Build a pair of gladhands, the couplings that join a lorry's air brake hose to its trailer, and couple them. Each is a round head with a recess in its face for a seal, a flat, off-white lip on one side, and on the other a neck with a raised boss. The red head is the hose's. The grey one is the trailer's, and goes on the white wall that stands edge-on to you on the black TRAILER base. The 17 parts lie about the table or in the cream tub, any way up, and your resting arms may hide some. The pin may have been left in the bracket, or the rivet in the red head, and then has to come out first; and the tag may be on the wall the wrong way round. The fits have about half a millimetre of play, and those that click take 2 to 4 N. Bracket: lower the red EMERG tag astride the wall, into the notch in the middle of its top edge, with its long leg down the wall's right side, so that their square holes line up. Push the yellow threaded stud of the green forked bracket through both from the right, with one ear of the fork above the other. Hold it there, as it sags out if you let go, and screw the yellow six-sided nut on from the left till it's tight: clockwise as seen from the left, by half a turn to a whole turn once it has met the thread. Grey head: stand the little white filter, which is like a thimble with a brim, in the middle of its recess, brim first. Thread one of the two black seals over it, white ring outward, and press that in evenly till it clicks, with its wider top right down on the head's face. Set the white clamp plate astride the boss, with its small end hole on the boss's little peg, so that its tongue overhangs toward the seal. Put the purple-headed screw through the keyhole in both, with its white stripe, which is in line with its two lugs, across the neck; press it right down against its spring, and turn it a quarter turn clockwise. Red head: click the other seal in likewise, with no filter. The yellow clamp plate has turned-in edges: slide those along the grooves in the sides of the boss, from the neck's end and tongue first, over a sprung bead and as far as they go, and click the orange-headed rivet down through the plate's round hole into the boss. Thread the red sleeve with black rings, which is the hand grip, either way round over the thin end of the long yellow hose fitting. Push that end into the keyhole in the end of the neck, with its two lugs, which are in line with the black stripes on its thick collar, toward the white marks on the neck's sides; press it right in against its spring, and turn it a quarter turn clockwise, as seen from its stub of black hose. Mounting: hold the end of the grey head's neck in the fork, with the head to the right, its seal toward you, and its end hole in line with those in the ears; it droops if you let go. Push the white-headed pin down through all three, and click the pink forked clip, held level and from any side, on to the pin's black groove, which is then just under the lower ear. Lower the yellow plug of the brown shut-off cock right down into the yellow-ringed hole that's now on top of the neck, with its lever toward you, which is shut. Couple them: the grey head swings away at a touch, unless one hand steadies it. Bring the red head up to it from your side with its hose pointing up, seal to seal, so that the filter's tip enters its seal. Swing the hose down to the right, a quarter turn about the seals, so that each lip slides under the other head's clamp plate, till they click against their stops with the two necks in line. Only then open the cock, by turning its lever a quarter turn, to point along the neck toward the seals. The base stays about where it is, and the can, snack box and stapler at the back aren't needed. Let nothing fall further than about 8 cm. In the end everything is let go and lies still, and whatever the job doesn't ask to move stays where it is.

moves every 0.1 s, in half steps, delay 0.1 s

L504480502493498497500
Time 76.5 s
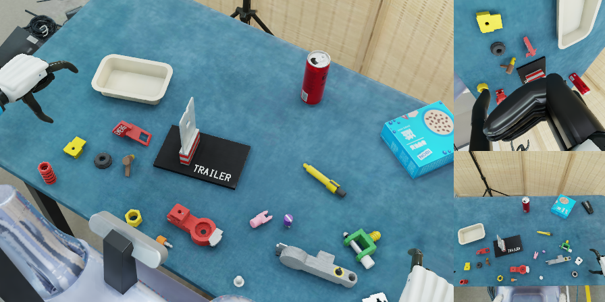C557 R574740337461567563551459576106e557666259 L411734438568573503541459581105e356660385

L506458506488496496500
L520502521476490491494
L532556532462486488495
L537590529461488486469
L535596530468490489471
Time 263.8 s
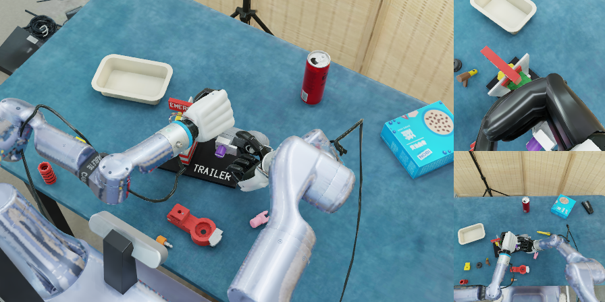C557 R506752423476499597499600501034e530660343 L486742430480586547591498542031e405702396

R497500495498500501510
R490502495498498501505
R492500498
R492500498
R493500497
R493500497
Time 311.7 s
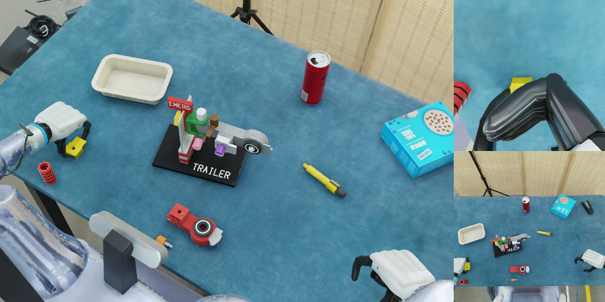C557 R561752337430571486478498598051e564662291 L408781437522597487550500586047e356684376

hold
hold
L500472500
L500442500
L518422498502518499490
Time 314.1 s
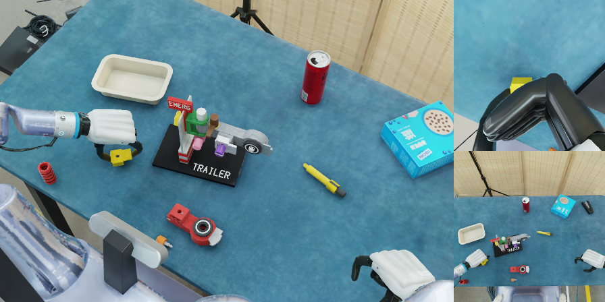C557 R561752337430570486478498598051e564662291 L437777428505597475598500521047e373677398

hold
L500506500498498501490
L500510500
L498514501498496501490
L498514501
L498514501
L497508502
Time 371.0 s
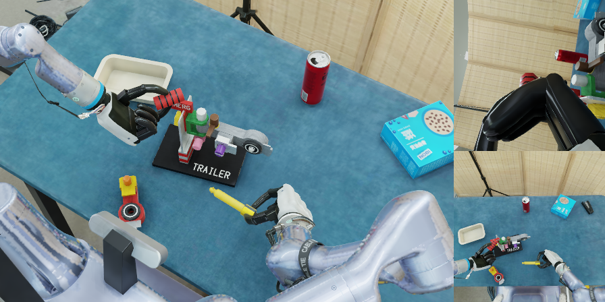C557 R510744374413537533545534582022e557650313 L470719422583495555512599490026e384629398

L529526437528552511490
L524532436525552510490
L520534434525554510490
L512540436525554510490
L505544436525554510490
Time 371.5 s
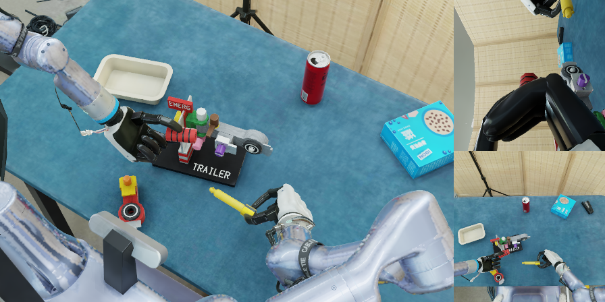C557 R510744374413537533545534582022e557650313 L477727406600496509503599512026e395630402

L505552436524552509490
L510556435524550509490
L527546448513530506490
L542532462504510502490
L529516482
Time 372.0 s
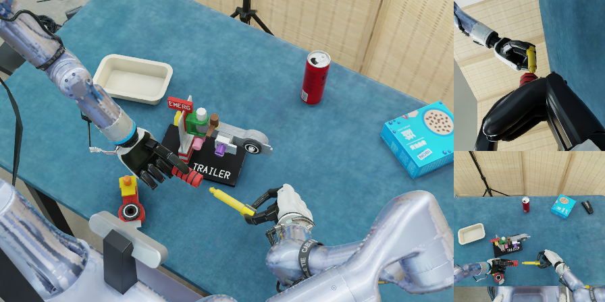C557 R510744374413537533545534582022e557650313 L481739392596505473503596528026e411632404

L509504495
hold
hold
hold
L503502501
L508502502499502498490
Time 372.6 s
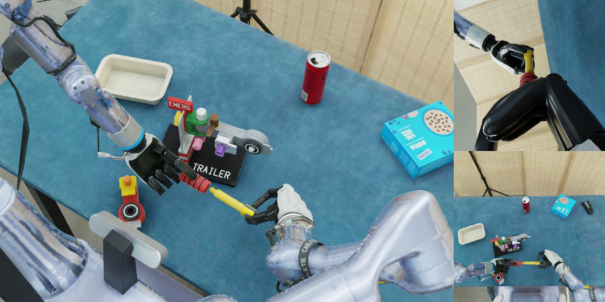C557 R510744374413537533545534582022e557650313 L483741390596505472504596529026e417633404

L514502496
L514500492
L514500489
L511502491
L511502491
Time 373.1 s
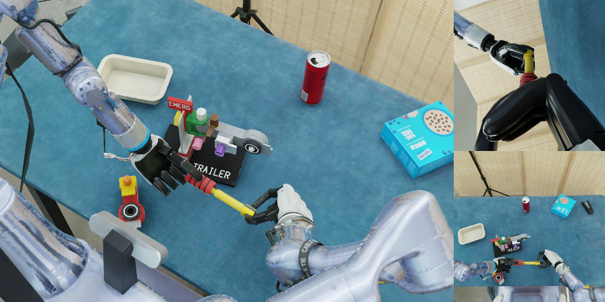C557 R511744374413537533546534582022e557650313 L486741390596504471504596528026e419634404

L513502490
L509502492
L505500497
hold
hold
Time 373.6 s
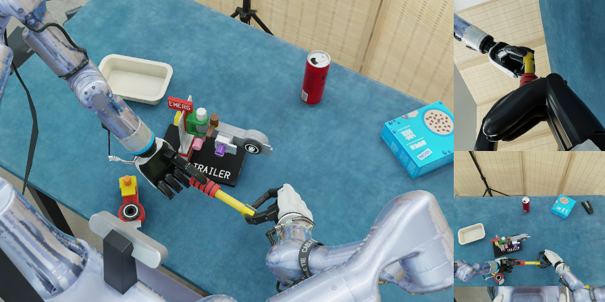C557 R511744374413537533546534582021e557650313 L488741388596504471504596528026e423634403

hold
L512502493
L522502486
L526502484
L526502484
L526502484
L526502484
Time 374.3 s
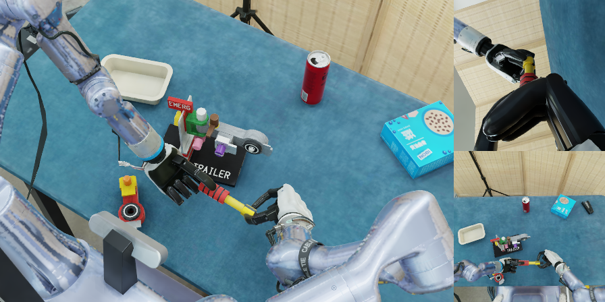C557 R511744374413537533546534582021e557650313 L493742385596504471504596528026e429634401

L524502485503500501490
L520502487
L517502490
L510500494
L510500496
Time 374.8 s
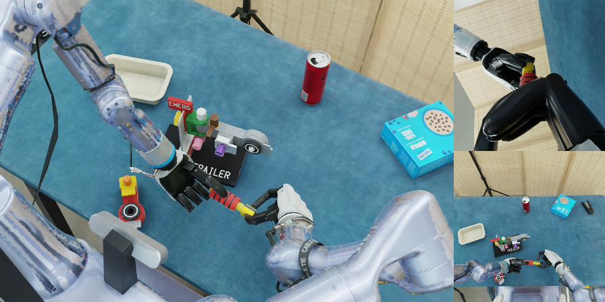C557 R510744374413537533545534582021e557650313 L498743382596505472504596529026e436633397

L511500495
L512502493
L512502493
L509500495
L504500500
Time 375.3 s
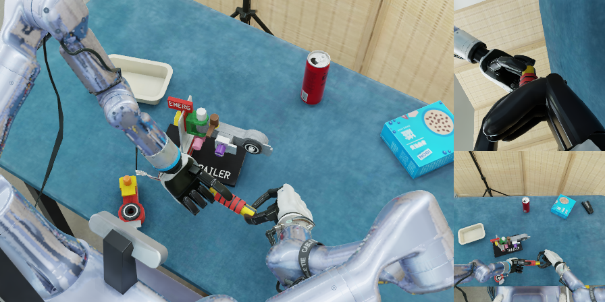C557 R511744374413537533545534582021e557650313 L501743380596505472504596529026e439633396

hold
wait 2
L502500499502500499514
L500500500502500499506
L498500501499500498521
L496500500500500500518
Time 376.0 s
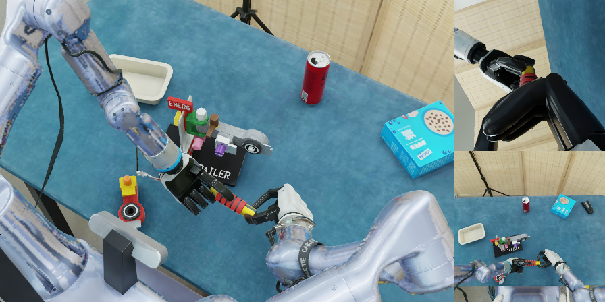C557 R511744374413537533546534582021e557650313 L501743380596505472504596529028e439633395

L497498502500500500510
L498498501500500500505
L498500501500500500505
hold
hold
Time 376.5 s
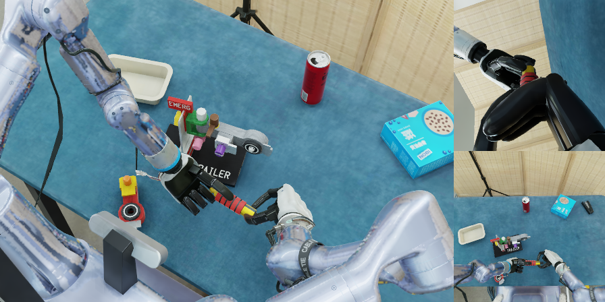C557 R511744374413537533545534582022e557650313 L501743380596505472504596529037e439634396

L481508477
L463516452
L450524446485488495500
L449524456474476488500
L455520473463466485500
L464514484458462481500
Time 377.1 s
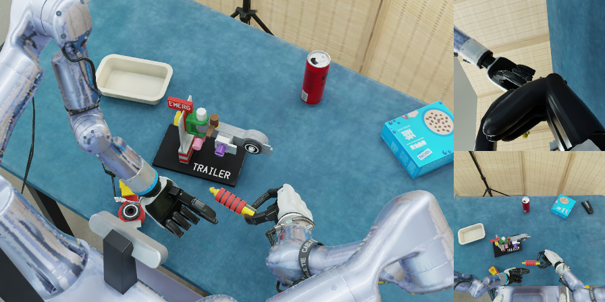C557 R511744374413537533545534582021e557650313 L491747371598496483507598518038e435643400

L467512499457460480500
L465512500455460481500
L468510508457460480500
L466510509457460480500
L465512512459462479500
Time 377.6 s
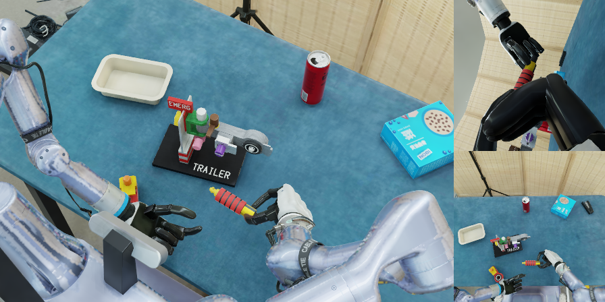C557 R511744374413537533545534582022e557650313 L483750371595479524525596484038e402669409

L465514512460462480500e335598407
L464514515462462481500
L464512515464464480500
L466506509465466477505
L466508509460464477505
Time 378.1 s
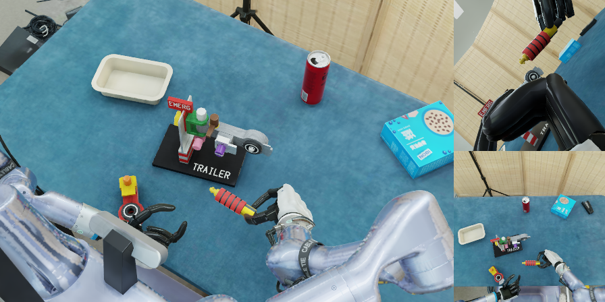C557 R511744374413537533545534582022e557650313 L474753376574482564551578464038e375688395

L466510514459462479500
L466510517461462479500
L467510518461462479500
L467510518460462480500
L467510518460462480505
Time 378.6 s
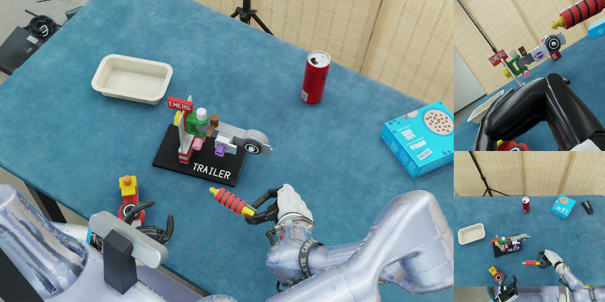C557 R511744374413537533545534582022e557650313 L465756381545501589577551461038e373698385

L467512518460462480505
L467514518460460480500
L466514521460460480500
L468514520459460479500
L469516522460460480500
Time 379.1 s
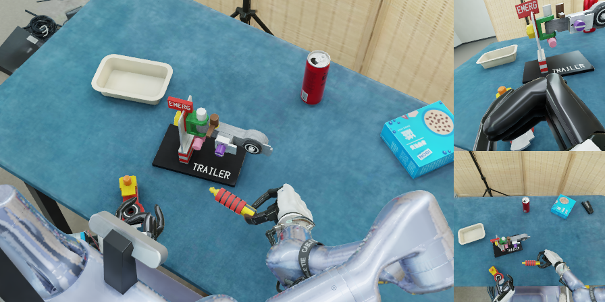C557 R511744374413537533545534582022e557650313 L456760387514531594595523478039e370704375

L470518523458460481500e499512475
L471518525457460480500e499510479
L474524523459460479500
L475528525460460480500
L481538526477476489500
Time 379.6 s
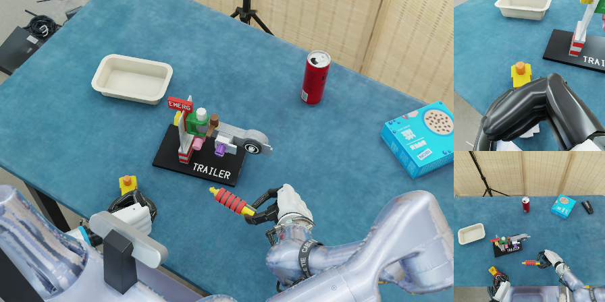C557 R511744374413537533545534582022e557650313 L448766393492565576600503509039e370708368

L486544527491492496500
L492530517
L499506506
L503500498
hold
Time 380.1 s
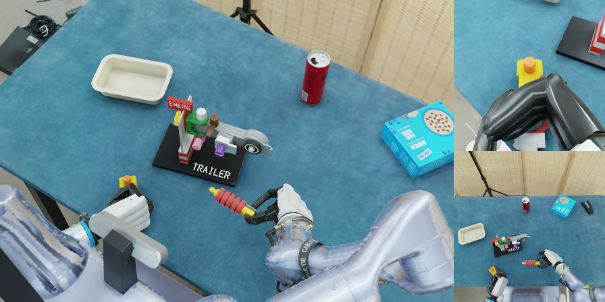C557 R511744374413537533545534582022e557650313 L445772397489571569599500516039e371709367

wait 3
L500512504
L500526512
L498530515
L497526514
L499520510
L501516509
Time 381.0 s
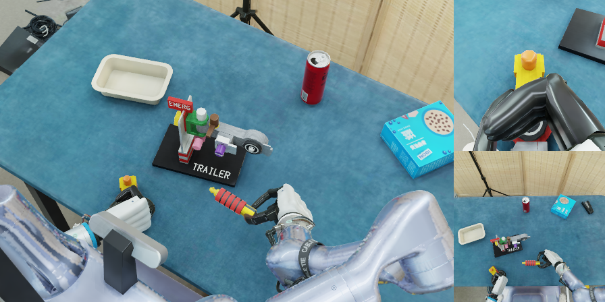C557 R511744374413537533545534582022e557650313 L445779399489571569599500516039e374711367

L501508506502500499494
L500502504502500499494
L499500503500500500491
L499502503500500500493
L499500503500500500468
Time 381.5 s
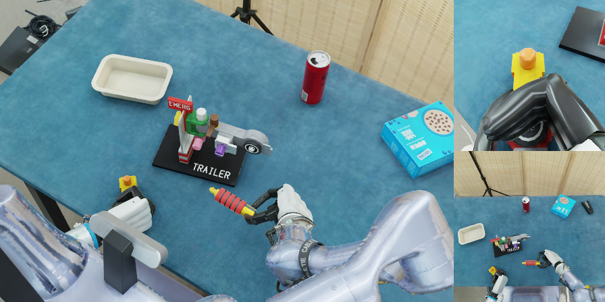C557 R511744374413537533545534582022e557650313 L445780400489571570599500516035e375712367

L499500503500500500470
L500498500500500500475
L500498500500498500475
L500500500500498500475
L500500500
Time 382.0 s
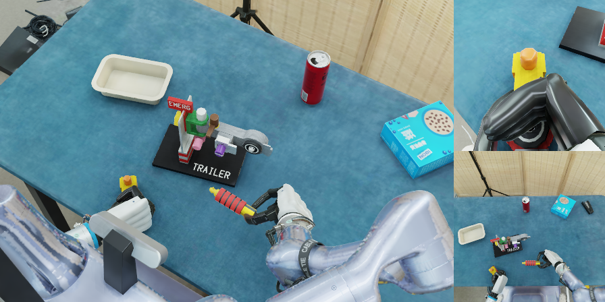C557 R511744374413537533545534582022e557649313 L445780400489571570599500516031e375712367

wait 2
R515502493493498507490 L500470500
R530504484482496513490 L500440500
R542504481470494516490 L503434501517518501490
R537504480463492523490 L508440498534536505490
R516500492469494519490 L514456496540544511490
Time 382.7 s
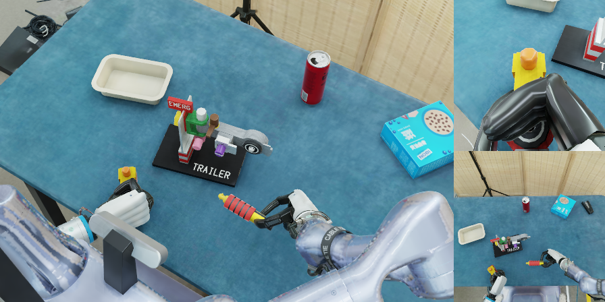C557 R516746371408532524538552577022e556642309 L446769400494565576600500508031e371707371

R497496502480496513490 L520468495541544513490
R489496502490496506490 L525476494541544517490
L528478492539542518490
L531480493537542522490
L531480493535542526490
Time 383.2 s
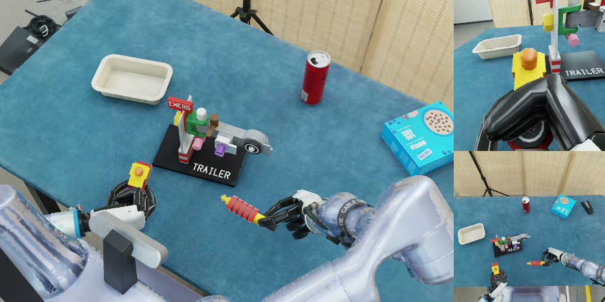C557 R516745371405527518532564570022e554638311 L452761399520534592594518472031e373700383

L532476492530544526490
L534476491527544528490
L535474492526544531490
L534474493524544532490
L534472493521546534490
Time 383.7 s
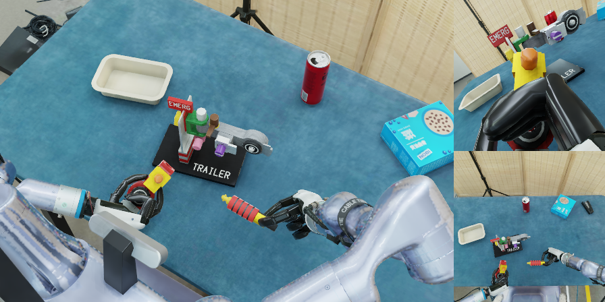C557 R517745371406528518532564570022e554638311 L461755397549519585569550448031e380681400

L534472493519546535490e587378554
L534470493518548533490
L532470494517548534490
L534468493515552533490
L534468491514552531490
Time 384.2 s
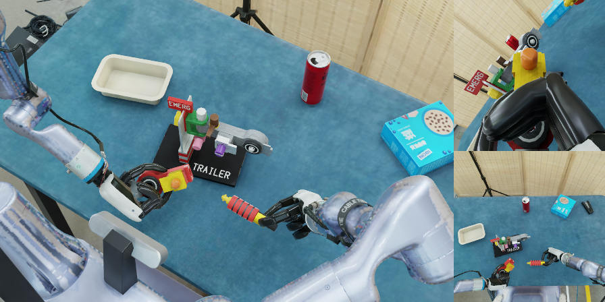C557 R517745371406528518532564570022e554638311 L469749395573529562525573436031e404652409

L536468490513556529490
L536468490511556529490
L541472486510558527490
L542478481507556526490
L541486479504542518490
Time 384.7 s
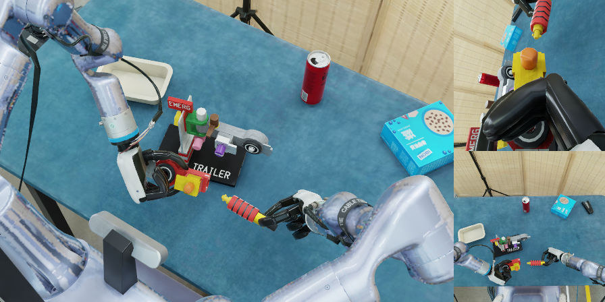C557 R517745371406528518532564570022e554638311 L479742392584548527475578442031e434635399

L537494480503528512490
L519500488501514506490
L505500497
hold
hold
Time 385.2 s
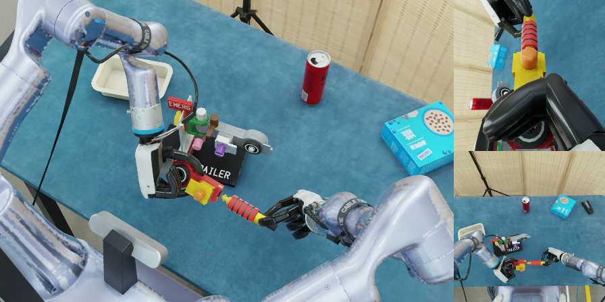C557 R517745371406528518532564570022e554638312 L484740389583554514459576449031e444636393

hold
R497500502
R496500505499500503490
R494498506
R491498505
R489498505
R490498504
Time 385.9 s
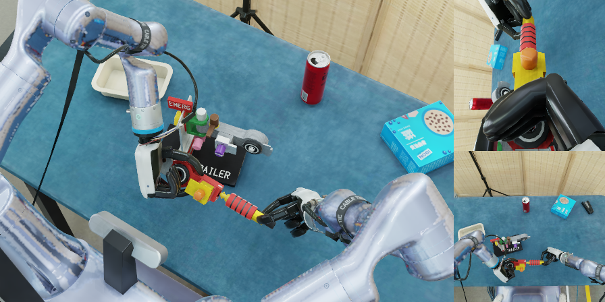C557 R516745372405527518531564570022e553638313 L484740389583554513459576449031e444636393

R490498504
R490500504
R493500500
R494500499
hold
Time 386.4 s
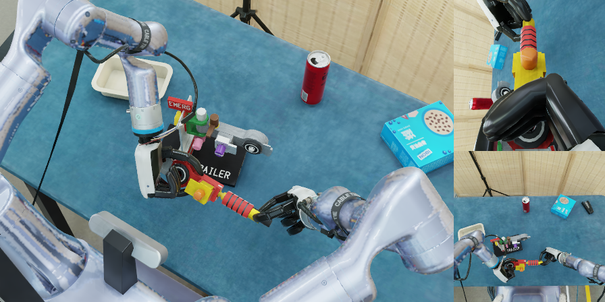C557 R514745373405527518531564570022e552638314 L484740389583554514459576449031e444636393

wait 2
R499500498
hold
R500500500493498504490
R499500498488498507490
R500498500493498504490
R499498503
R502500503505502497490
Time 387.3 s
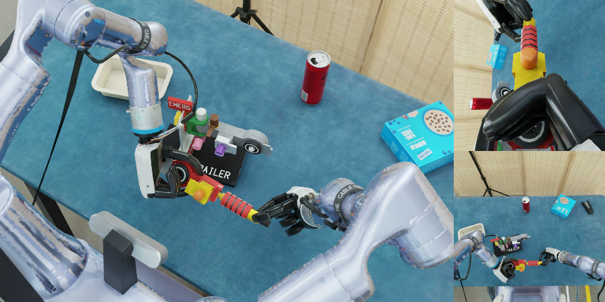C557 R514745373404524515528569567022e552638315 L484740389583554513459576449031e444636393

R502502503510502494490
R500502500514502492490
R500502500514502492490
R501500497507500496490
hold
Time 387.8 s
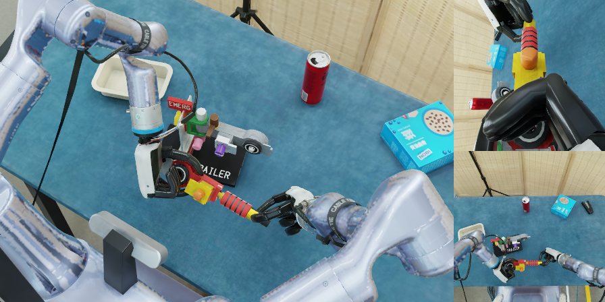C557 R513745373406527520533561572022e553638314 L484740389583554513459576449031e444636393

R499498498495498503490
R500496500490498506490
R500498500492498502490
R501500502
hold
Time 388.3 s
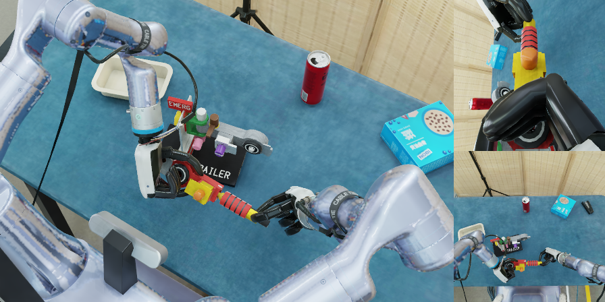C557 R513745373405526517531565570022e552638315 L484740389583554513459576449031e444636393

hold
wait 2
R499500503
R495500503
R493500504
R492498502
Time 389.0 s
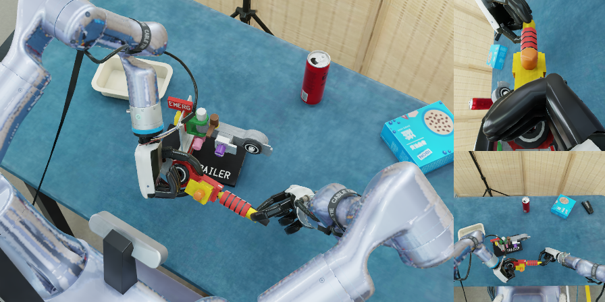C557 R513745373405527517531565570022e551637316 L484740389583554514459576449031e444636393

R494498501
hold
hold
hold
R494500501
R489498505503500501490
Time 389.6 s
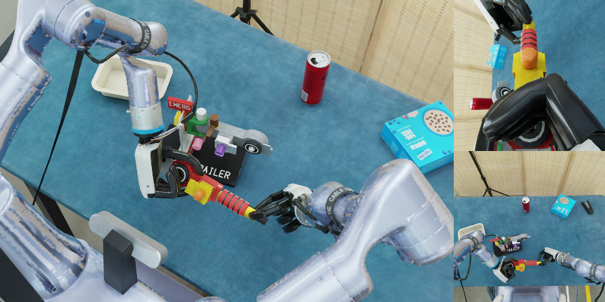C557 R512744374405527517531565570022e551637316 L484740389583554514459576449031e444636393

R487498506
R490498504
R494498501
R494498501
R494498501
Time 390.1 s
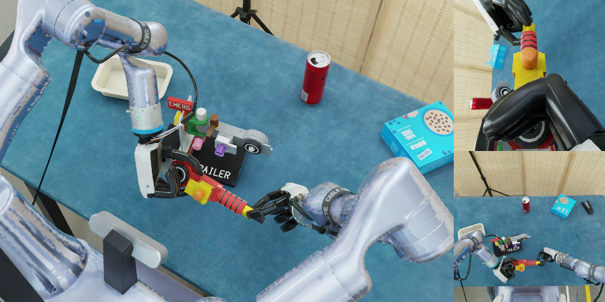C557 R511744374405527518531564570022e551637317 L484741389583554514459576449031e444635393

R494498501
R494498501
R496498500
R496498500
R496498500
R496498500
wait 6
R497500502498498504490 L502500499512502493490
R497500502495498503490 L502500499524504485490
R498498501493498504490 L504498500527502483490
R500498500491498505490 L504498500527502483490
R500500500491498505490 L503500498527502483490
R497500499491498505490 L503500498527502483490
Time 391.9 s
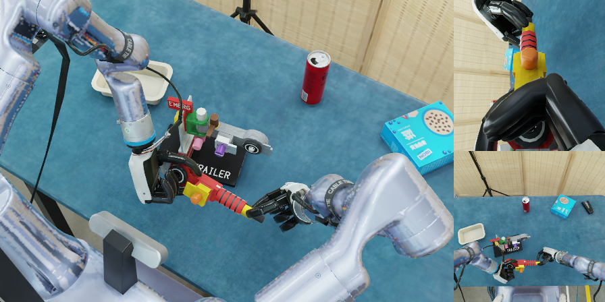C557 R511744375404525515528568567022e550637318 L484741389590539520468589468031e440628391

R497500499491498505490 L503500498527504483490
R497500499491498505490 L502500496527504483490
R497500499493500507490 L502498496527502483490
R496498498491500508490 L502498496526502484490
R496498498490498506490 L501498497526504484490
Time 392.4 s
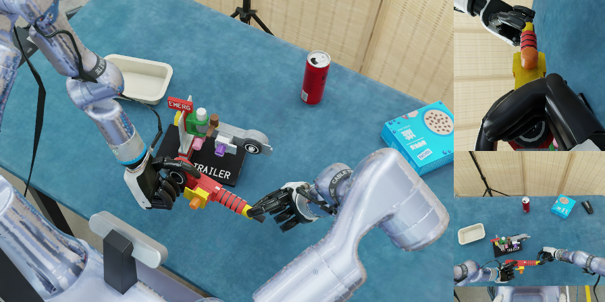C557 R511744375403522513525573563022e548637321 L484741389595519525482598493031e428628397

R496498500491498505490 L501500497527504483490
R496500500491498505490 L501500497527504483490e425592551
R496500498490500506490 L504500495527506483490e441596538
R497498499493500507490 L504498495526504482490
R497498499493498507490 L504498495528506480490
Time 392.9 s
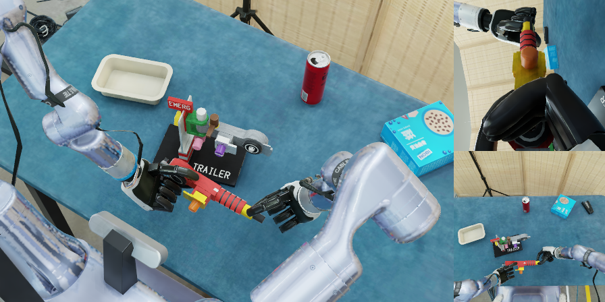C557 R511745375402519511522579558022e547638323 L484741390597500524496598519031e409648409

R497498499491498505490 L503500493526506482490
R496498498490498506490 L503500493527506483490
R496498498491498508490 L500500493527506483490e337704429
R496496500493500507490 L500498496523500481490e275792272
R495494503493500507490 L501494502523496476490e327778151
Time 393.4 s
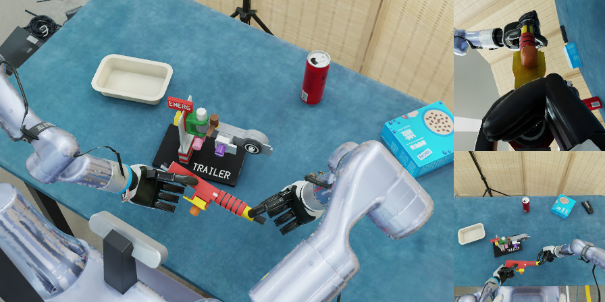C557 R511745374402516507517584552022e546641326 L484742388598482513511590543031e391680402

R495492510493502507490 L501490513528494473490e406716100
R492490517499504506490 L500484523524492478490e463636185
R492488521503504505490 L500482526517490482490e501572288
R493490519502504503490 L501484521504488488490e512528401
R496496505 L505490504499496494490
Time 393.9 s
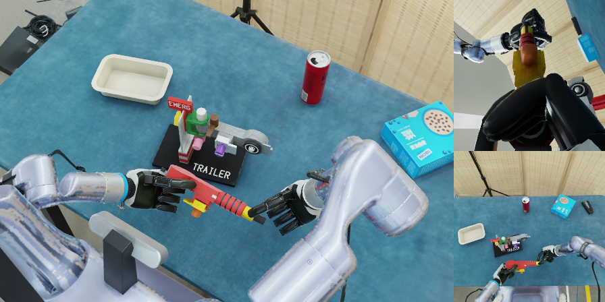C557 R511745374401514507515586549022e546642327 L483742389595470510519581555031e371713353

L506494494
R496498498 L506494494
R498498497 L506494494
R498500497 L506494494
R498500497 L506494494
R498500497 L506494494
R498498497 L507494493
L507494493
L506494494
L506494494
R499498498499498503514 L507494493
R499498498499498503506 L507494493
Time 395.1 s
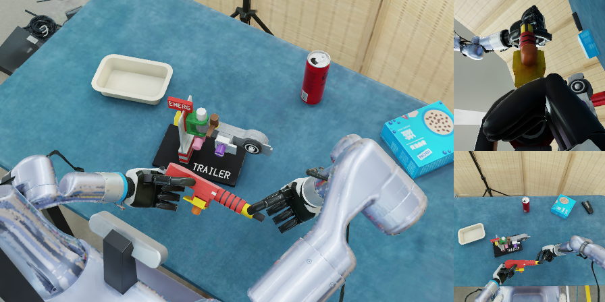C557 R511744375401513507515586549022e545642327 L483742390594469512520581555031e372713351

R500500500501500502520 L506496494
R502500499500500500518 L504496495
R504502500500500500510 L502498496
R511504498499500498505
R512504500501500497505
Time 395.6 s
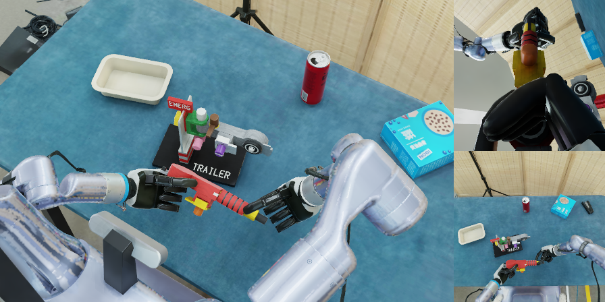C557 R509744375401511507513586549033e546643327 L484741389594468511521581554031e372714351

R513504499501500497505
R513504499
R509504499
R506502499
R504502500
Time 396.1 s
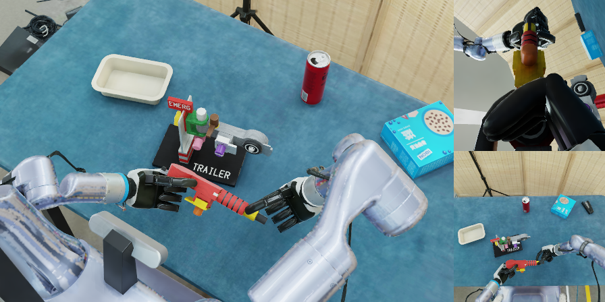C557 R510744375401512507514586549033e546643327 L484741389594468511521581555031e372714351

hold
hold
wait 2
R527484498
R552466496
R558448495487512510500 L500492500512508500490
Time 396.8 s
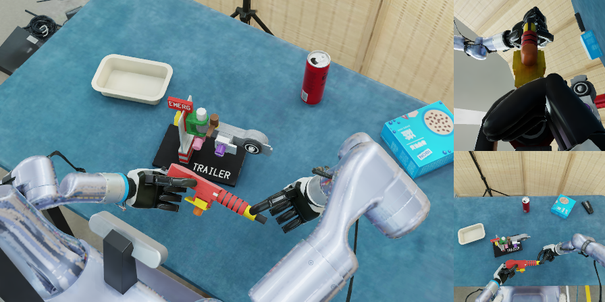C557 R514742375401512506514586549033e546643327 L484741389594468511521581555031e371713351

R545438489473522521500 L501482502523516500490e489492493
R521446480463528528500 L499488503536524497490e481486495
R497456476459530532500 L498496508541528494490
R483464473458530535500 L494508506545532496490
R482470474459530532500 L496510505545534496490e481480530
